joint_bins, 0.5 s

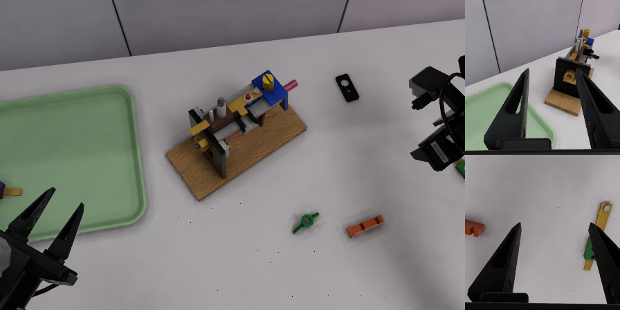R joints -1 111 -98 64 10 -31, 351 -311 105, 25 18 -95, 50 -86 -3, 60. L joints -2 65 -27 -41 -33 -1, 282 228 256, 81 -58 0, -58 -81 1, 40. Camera 71 47 912, 36 -5 -93, -14 -99 0

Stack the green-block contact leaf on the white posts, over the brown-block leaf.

106 142 117 150 113 113 165 128 128 128 128 128 128 109
